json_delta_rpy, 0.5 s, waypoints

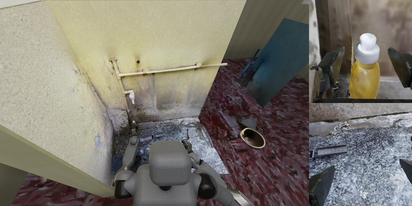R 420 -213 252, 80 13 -59, 15 -99 -1, 88. L 704 292 177, 95 17 -25, 18 -98 0, 61. Camera -127 62 1368, 70 -2 -72, -1 -100 1

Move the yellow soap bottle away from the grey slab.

{"left": {"position": {"x": -0.5, "y": -1.2, "z": -1.8}, "rotation": {"roll": -0.1, "pitch": 0.5, "yaw": 0.0}, "grip": 0.00}}
